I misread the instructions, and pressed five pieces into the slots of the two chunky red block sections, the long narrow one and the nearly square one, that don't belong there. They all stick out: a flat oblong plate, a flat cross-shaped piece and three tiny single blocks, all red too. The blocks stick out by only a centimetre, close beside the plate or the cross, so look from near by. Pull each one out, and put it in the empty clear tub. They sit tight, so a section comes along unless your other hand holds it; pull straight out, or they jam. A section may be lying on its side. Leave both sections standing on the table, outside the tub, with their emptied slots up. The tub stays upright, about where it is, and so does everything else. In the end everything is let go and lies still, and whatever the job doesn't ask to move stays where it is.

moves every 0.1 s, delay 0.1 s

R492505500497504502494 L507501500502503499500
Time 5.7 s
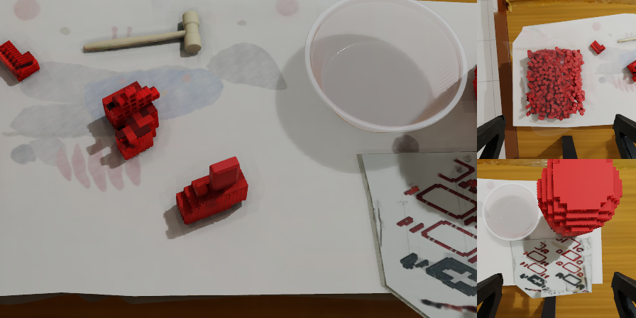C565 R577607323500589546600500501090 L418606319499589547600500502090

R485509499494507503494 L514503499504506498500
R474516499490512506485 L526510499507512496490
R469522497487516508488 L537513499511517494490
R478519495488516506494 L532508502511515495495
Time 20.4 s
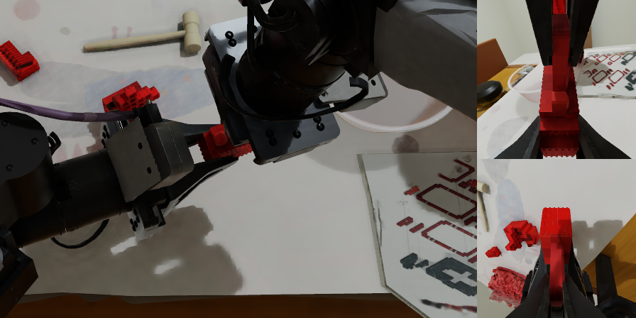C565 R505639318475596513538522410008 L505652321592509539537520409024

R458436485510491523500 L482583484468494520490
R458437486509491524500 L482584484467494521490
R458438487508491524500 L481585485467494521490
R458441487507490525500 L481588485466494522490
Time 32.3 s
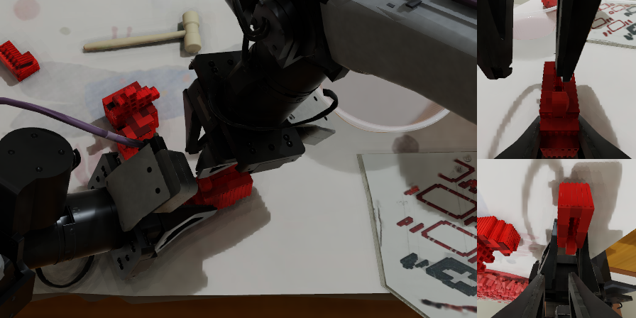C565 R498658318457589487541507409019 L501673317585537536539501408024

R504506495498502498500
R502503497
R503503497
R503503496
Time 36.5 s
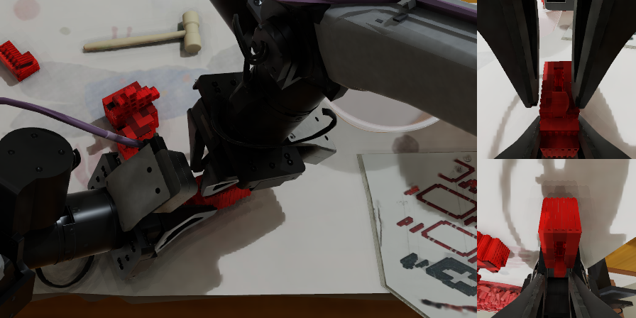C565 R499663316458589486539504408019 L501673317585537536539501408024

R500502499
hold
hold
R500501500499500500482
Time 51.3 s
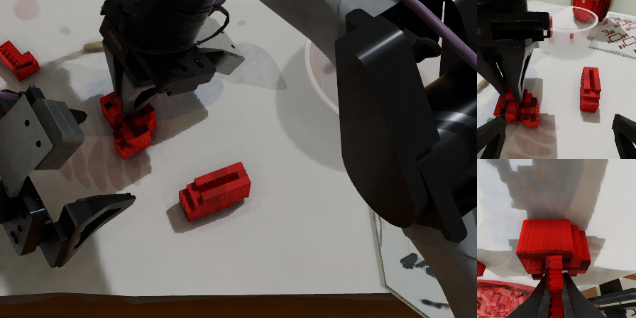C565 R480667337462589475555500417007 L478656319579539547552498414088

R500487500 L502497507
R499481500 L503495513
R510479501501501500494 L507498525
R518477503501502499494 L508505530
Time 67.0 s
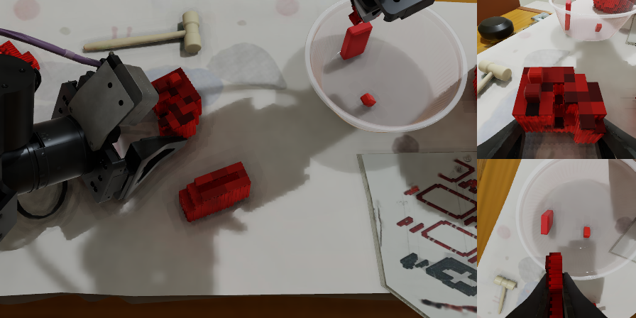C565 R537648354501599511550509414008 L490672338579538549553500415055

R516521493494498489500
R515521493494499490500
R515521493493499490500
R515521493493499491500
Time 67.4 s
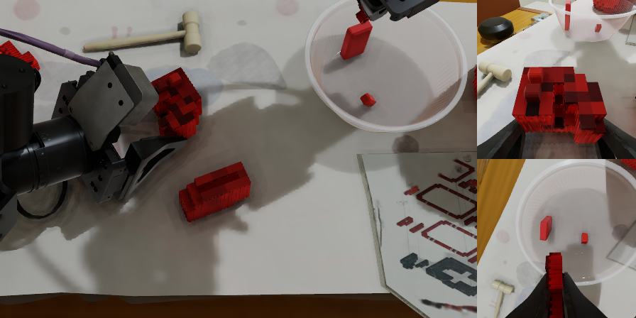C565 R538648354504599511552508415008 L490672338579538549553500415055

R515521493493500491500
R515521493493500491500
R515521493493500491500
R515521493493500491500
R515521493493500491500
R515521493493500491500
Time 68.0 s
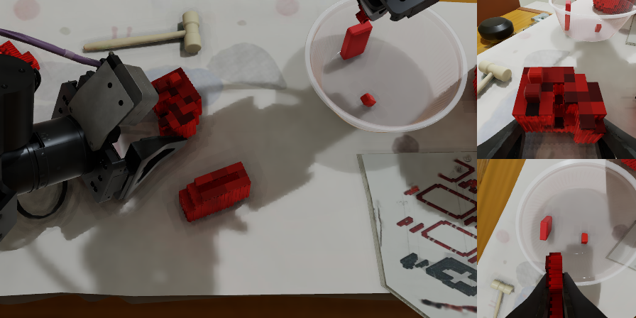C565 R538648354504599511552508415008 L490672338579538549553500415055

R514520493494500492500
R511517494495500494500
R507509496497500496500
R505503500
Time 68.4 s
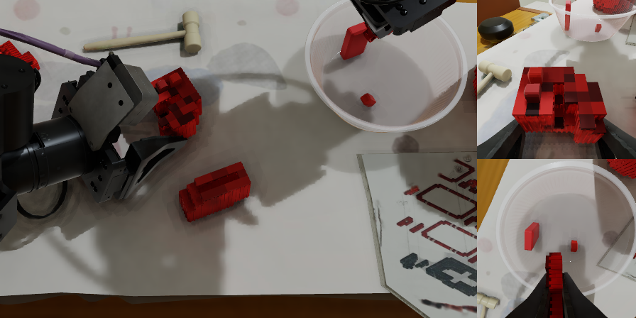C565 R541652352510599507553501415008 L490672338579538549553500415055

R504502500
R503502500
R503502500
R503502500
R503502500
R503502500
R503502500
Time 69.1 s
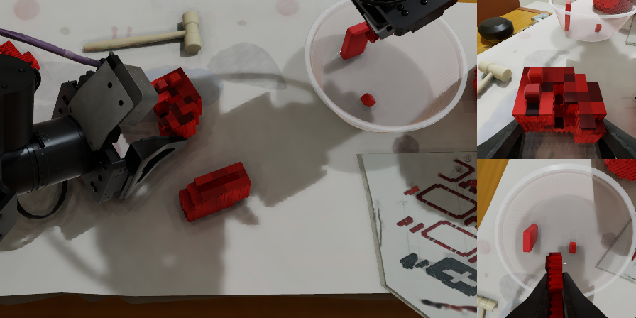C565 R541652352511599506553500415008 L490672338579538549553500415055

R502501500
hold
hold
hold
R500507500500500500490
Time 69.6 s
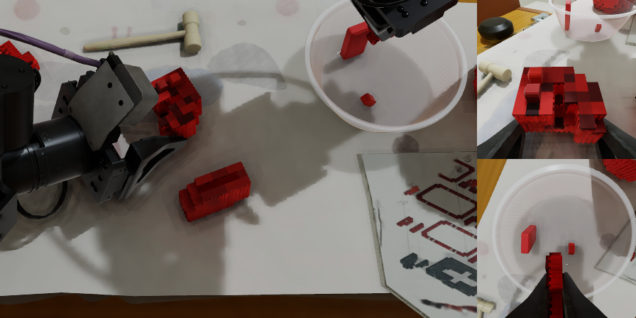C565 R542653352511599506553499415008 L490672338579538549553500415055

R499513500
R501524501
R502532503
R502536507
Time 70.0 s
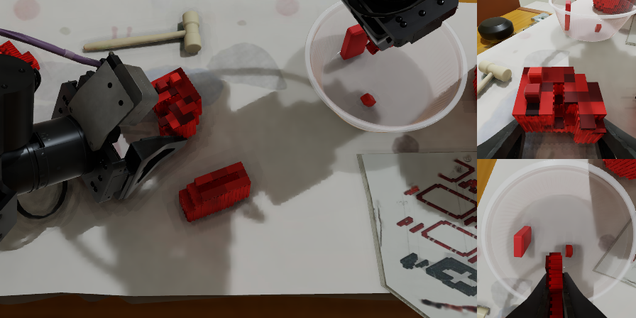C565 R542657351512599504553497415008 L490672338579538549553500415055

R501537509
R501530511504500501494
R502524511504501501494
R500514510504501501494
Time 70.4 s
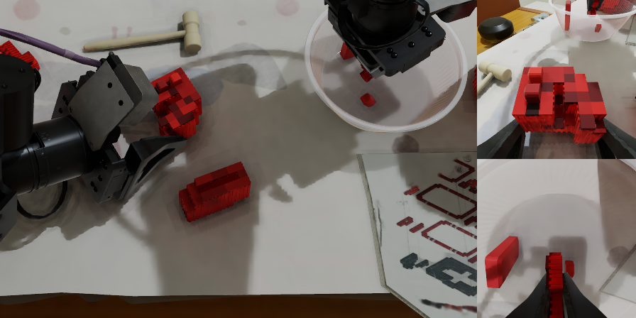C565 R543668351512599502553495416008 L490672338579538549553500415055

R500508508504501501494
R500505505503500501514
R501504504502500501513
R500502503501500501510
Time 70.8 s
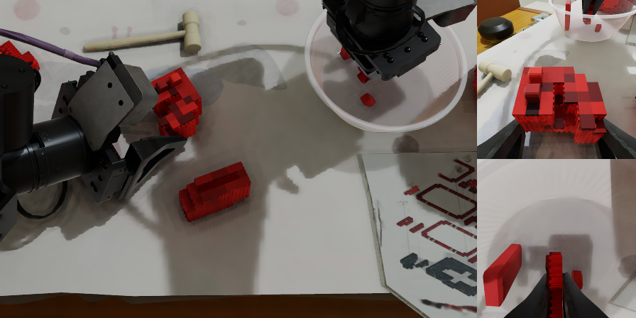C565 R543671352512599505553497416014 L490672338579538549553500415055

R500500503
R500498502
R500497502
R500489502
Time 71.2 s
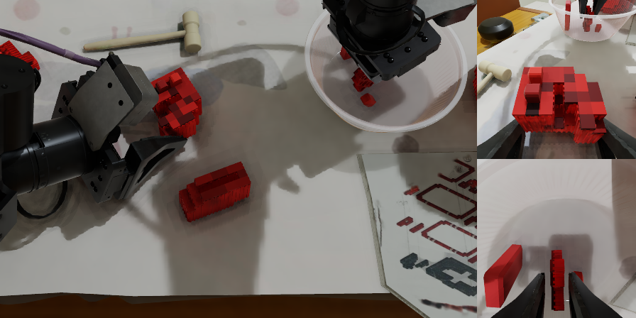C565 R543671352512599505554498416019 L490672338579538549553500415055

R500481502
R494467502501501503500
R488456502500501505500
R474462498497501509500
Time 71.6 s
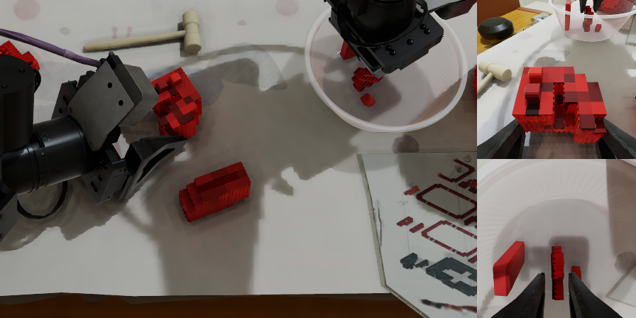C565 R542667353512599504554497416019 L490672338579538549553500415055

R462471492494501512500
R455485486491501514500
R449494482488501515500
R448497482487501516500
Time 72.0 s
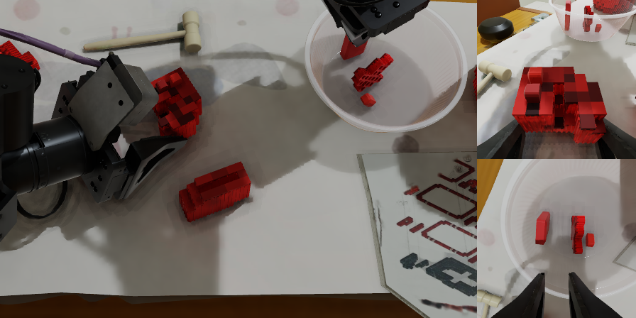C565 R533657354503600502554501416019 L490672338579538549553500415055

R449494484488502516500
R448491485489503517500
R447489485489503517500
R448488485489502517500
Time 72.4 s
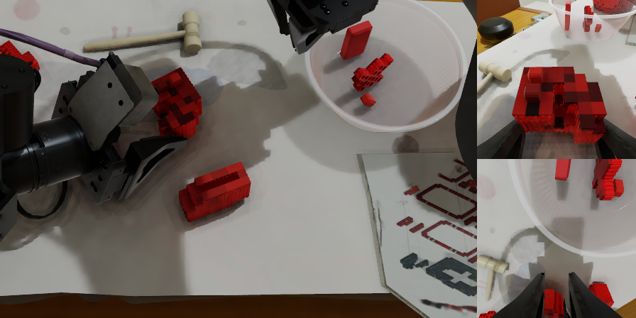C565 R519657351489599493554500416019 L490672338579538549553500415055

R448488484488502517500
R450489484488502516500
R454490484488502515500
R465491486490502512500
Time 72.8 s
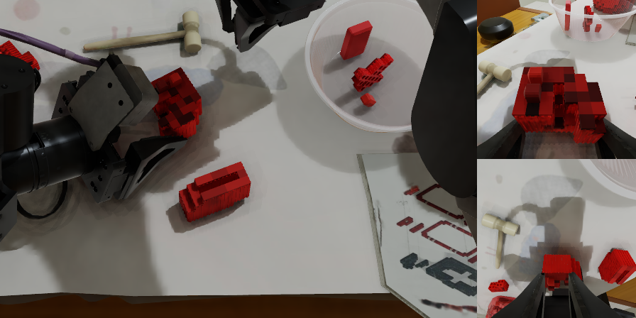C565 R505654350476596486554502416019 L490672338579538549553500415055

R471496486491502510500
R476500487493502508500
R477503489494502507500
R478504490495502506500
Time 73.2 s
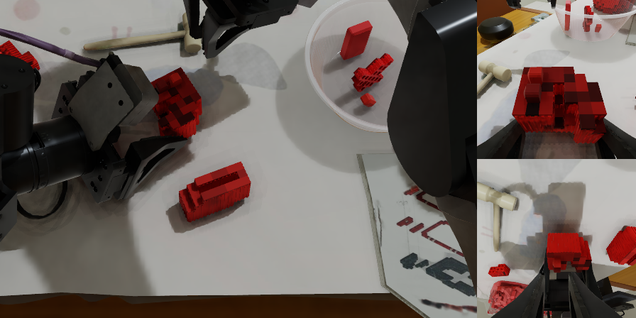C565 R498654347469593481554500416019 L490672338579538549553500415055

R481507492496501505500
R485509493497501504500
R487510494497501503500
R487510494498501503500
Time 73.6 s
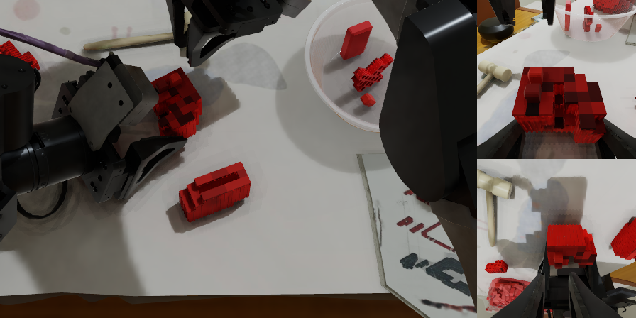C565 R495656345468592479554500416019 L490672338579538549553500415055

R486507495499501504500
R488506495498501504500
R489500497499501504500
R490496499500501505500
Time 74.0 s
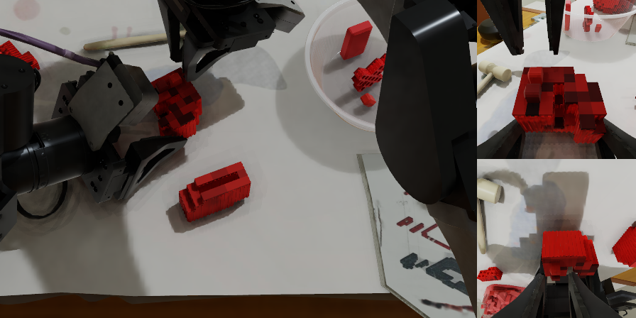C565 R494659344468592478554498416019 L490672338579538549553500415055

R490496498499501504500
R491496497499501504500
R491495497499501504500
R491496497499501504500
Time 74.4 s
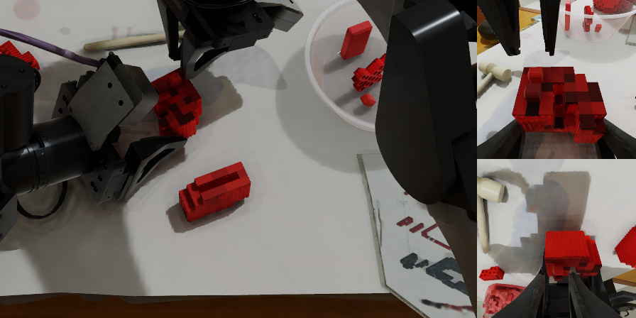C565 R493659345468592479553499415019 L490672338579538549553500415055

R491495497499501504500
R491496496499501504500
R492496496499501504500
R492495496499501504500
R491494497499501504500
R491492497499501504500
R491492497499501504500
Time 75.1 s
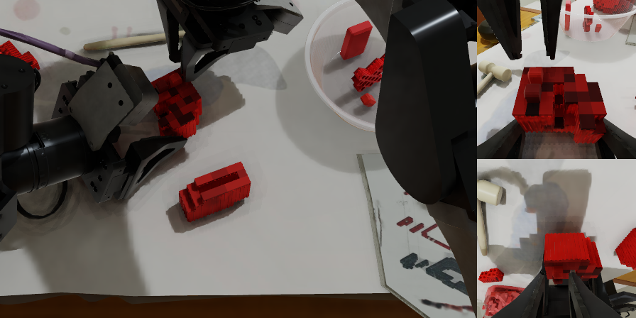C565 R494660345468592478553499415019 L490672338579538549553500415055

R491496497499501504500
R491499496499501505500
R491500496499501505500
R492501496499501505500
R491497498501501505500
R491496499501501505500
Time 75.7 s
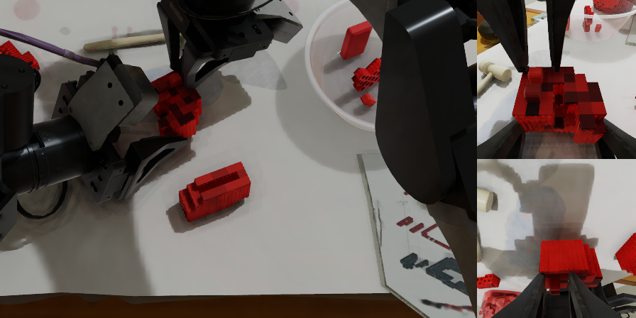C565 R494663344468592477553497415019 L490672338579538549553500415055

R491494499501501505500
R491493500502501505500 L500496502
R492493500502501505500 L501496502
R492492500502501504500 L501495502
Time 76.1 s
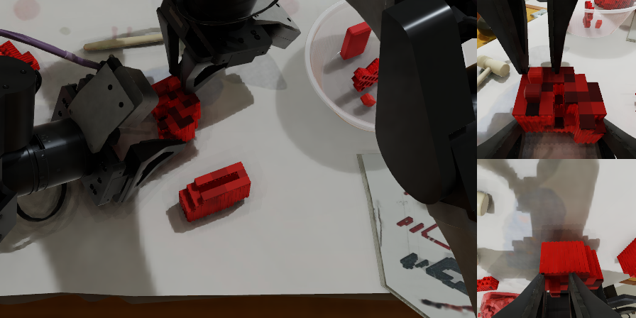C565 R493665343467591476553497415019 L490673337578540548553499415055

R492490500502501504500 L502494503503500499490
R493489501502501504500 L502493503503500499490
R493489501502501504500 L502493503503500499490
R493489501502501504500 L501493504503500499490
R493489501502501504500 L501493504503500499490
R493489501502501504500 L501493504503500498490
R493489500502500504500 L501493503503500498490
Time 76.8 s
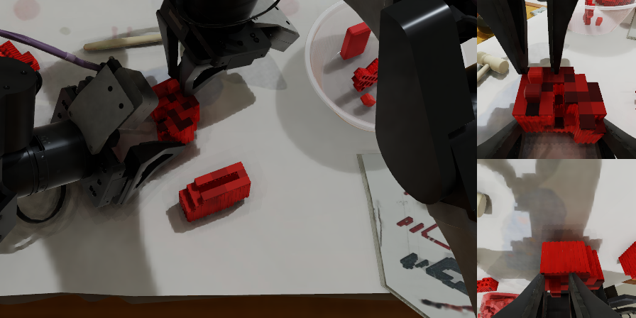C565 R493666343466591476553497415019 L490674337578540548553498415055

R494489500502500503500 L502493503503500499490
R495491499 L502494502
R496492498 L501495502
R497493498 L501496502
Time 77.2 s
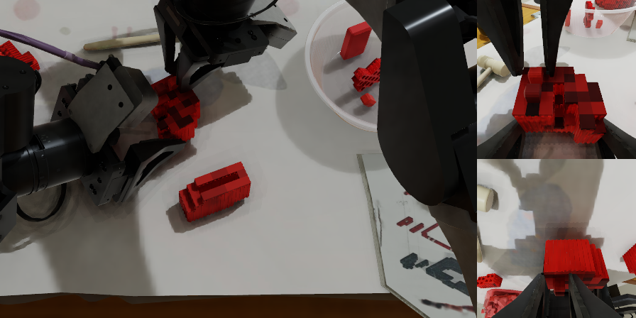C565 R492665344465591478552499415019 L490673337578539549553499415055

R497493498 L501496502
R497493498 L501496502
R497493497 L501496502
R497493497 L501496502
R497493498 L501496502
R497493498 L501496502
R497493497 L501496502
R497493498 L501496502
R495493496 L501496502
R493494495 L500496502
R493494495 L501496502
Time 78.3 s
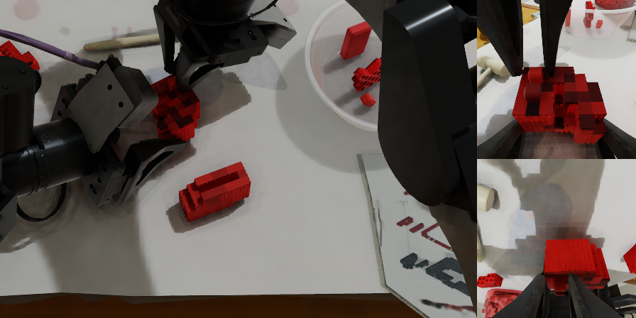C565 R492665344465591478552500415019 L490673337578539549553499415055

R495494495 L501496502
R498496497 L501497501
R501497499 L501497501
R501497499499500501482 L501497501
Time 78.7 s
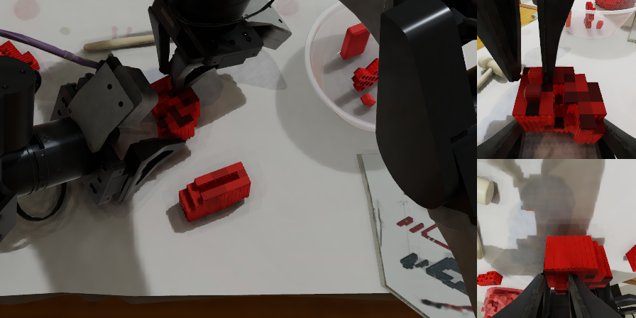C565 R491664344464591479552500415019 L490673338578539549553500415055

R501497498499500501482 L501497501
R500497500500500501494 L502497500
R500497500500500501495 L501497500
R500497500500500501495 L501497500
R500497500500500501495 L502497500
R497488501502500504495 L502497500
R494479501503500506495 L502497500
R493470503505499507495 L501497500
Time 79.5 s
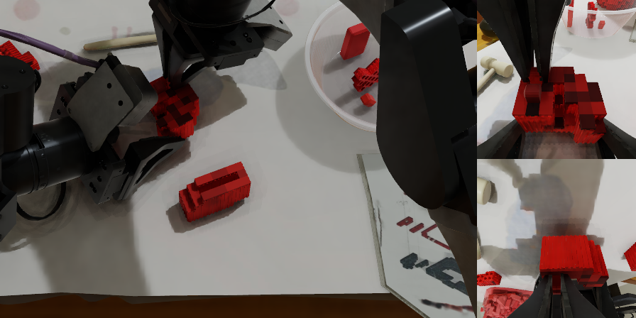C565 R491664343464591478552500415006 L490672338578539550554500416055

R492461503507499507495
R491455503509499507495 L501503498
R490449502511499507495 L500507497497501500490
R488445500512499508495 L499513494495501501490
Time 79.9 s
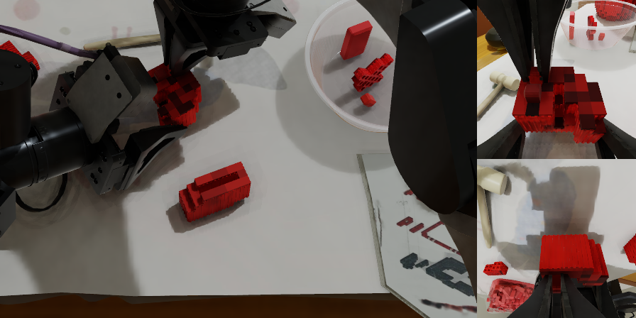C565 R491660344463591482552504415006 L490669339578535552554504416055

R486442498513499508495 L498519492492501502490
R485452496510498508495 L496527489488500504490
R484461495507498508495 L495535486485500505490
R483469494504498509495 L494542484482500506490
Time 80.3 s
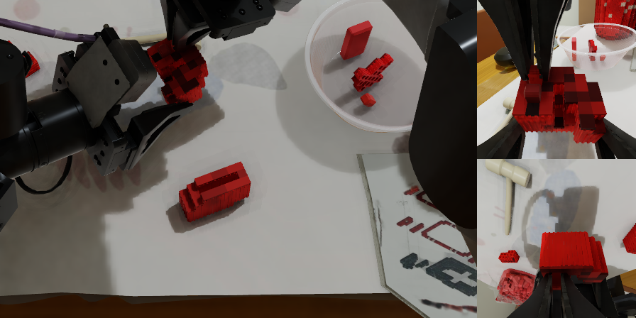C565 R492651346464593491551512415006 L492661342580525554553511416055

R483472494503498509495 L493545484481500506490
R483472494503497509495 L493545484481500506490
R483473494503497509495 L493544484481500506490
R483473495503497509495 L493544484482499506490
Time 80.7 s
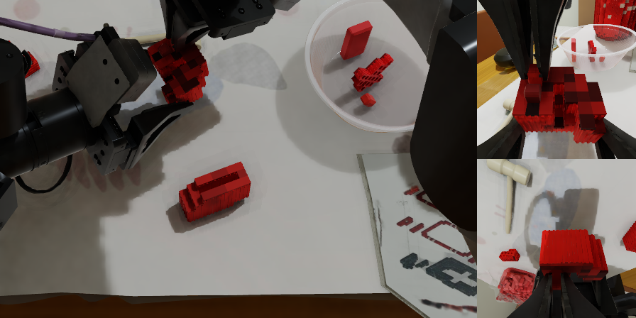C565 R492650345464593492551512415006 L492661342581525554553511416055

R483472495503497509495 L493544485482499506490
R484472495503497509495 L493544485482499506490
R483472496504497509495 L493543485482499506490
R486475498504498508495 L493539486484499506490
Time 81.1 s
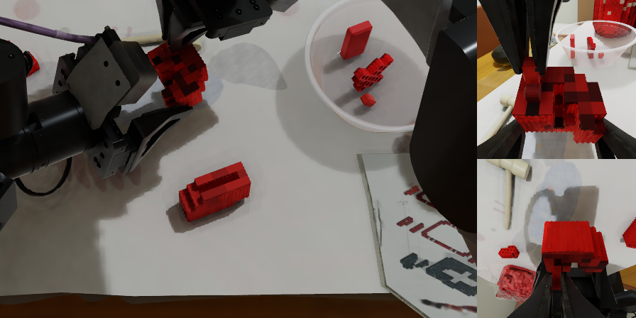C565 R491649344462592491552513415006 L492662341580528553553508415055

R491481501504499505495 L494534488487499505490
R494486503503500504495 L494531489488499504490
R495488502503500503495 L495529490489499504490
R495488502503500503495 L495528490490499504490
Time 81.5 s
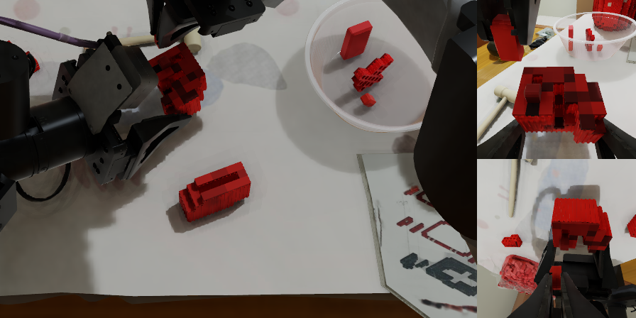C565 R489646344459591492552516416006 L491665341580531552552506415055

R496488502502499503495 L495528490490499504490
R496488501502499503495 L495528490490499504490
R496488501502499503495 L495528490490499504490
R497489501502499502495 L495527490490499503490
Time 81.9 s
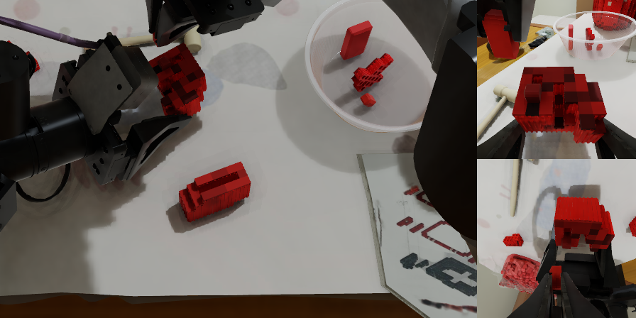C565 R489646344459591492552516416006 L491665340580531551552506415055

R497489501502500502495 L495527490490499503490
R497489501502500502495 L495527490490499504490
R497489501502499502495 L495527490490499504490
R497489501502499502495 L495527490490499504490
R497489501502499502495 L495527490491499503490
R497489501502500502495 L495526491491499503490
R497489501 L495526491491499503490
R497489501502499502495 L495526491491499503490
R497489501502499502495 L495526491491499503490
R497489501502499502495 L495526490491499503490
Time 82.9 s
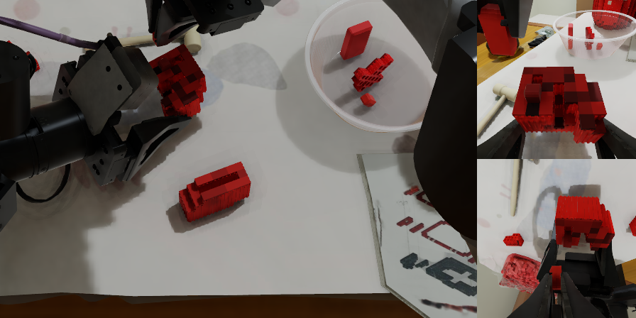C565 R488646344459591492552516416006 L491666340580532551552505415055

R497489501 L495523491492499503490
R497489501 L496515494494499502490
R497490501 L497509497496499502490
R497490501 L498509498496499502490
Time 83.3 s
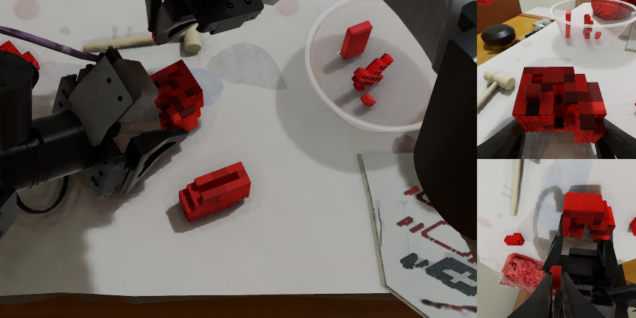C565 R488646344458591492552517416006 L491669339579535550552502415055

R498491500 L498509498496499502490
R498491500 L498508498497499501490
R498491500 L498507498497499501490
R497491500 L498507499497499501490
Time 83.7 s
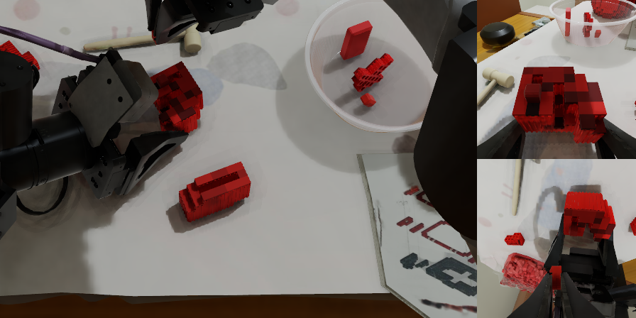C565 R488645344458591492552517416006 L491670338579536549552502415055

R498491500 L498507498
R498491500 L498507499497499501490
R498491500 L498507499
R498491500 L498507499497499501490
R505492503 L498507498497499501490
R512493506 L498507498497499501490
R526498508502500498495 L498507499
R537502509501500494495 L498507499
R538505508501500493495 L498507499
R541508507501499491495 L498507499
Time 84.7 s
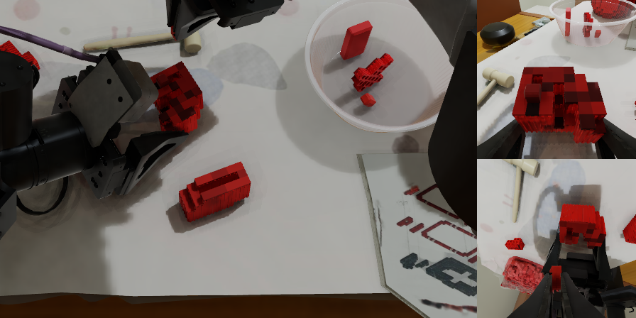C565 R494646346460591493551516416006 L491670338579536549552502415055

R544511504501499489495 L498507499
R546511504501499488495 L498506499
R548510505501499487495 L498504499
R550511506501499486495 L499501500
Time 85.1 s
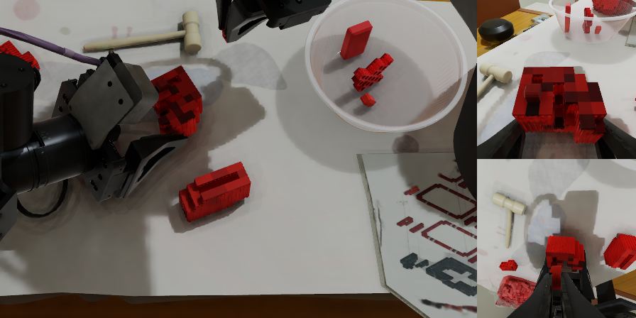C565 R506650348468594493552511415006 L490671338579537549553500415055

R549511505500499486495
R550512504500499486495
R550512504500498486495
R548513503500498486495
